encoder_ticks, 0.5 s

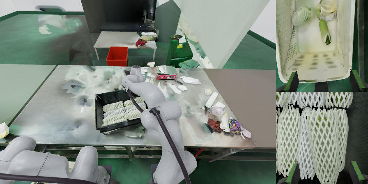R joints 27 31 -10 -84 12 113 -93, 649 -10 222, -6 10 -99, 96 29 -3, 85. L joints 86 54 -10 -122 -65 189 63, 40 749 -165, 2 15 -99, 99 -11 0, 88. Camera -89 -26 1099, 67 -3 -74, -3 -100 2
2356,2396,1934,1090,2186,3329,991,85,3029,2660,1934,655,1311,4201,2763,88

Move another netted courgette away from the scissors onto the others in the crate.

2337,2351,1929,1030,2174,3355,935,85,3029,2660,1934,655,1311,4201,2763,88
